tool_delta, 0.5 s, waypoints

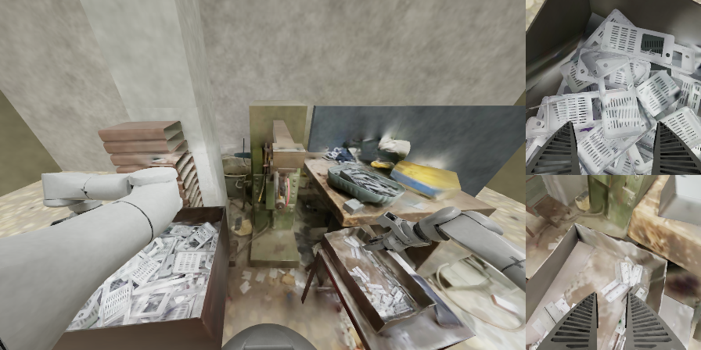R 497 640 447, -16 89 42, 82 -12 56, 44. L -614 572 359, -23 97 -1, -45 -10 89, 119. Base. Camera 1405, 0 50 86, 100 0 0

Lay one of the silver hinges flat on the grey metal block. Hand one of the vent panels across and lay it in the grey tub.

R500500500500500500501 L500500500 B519501500
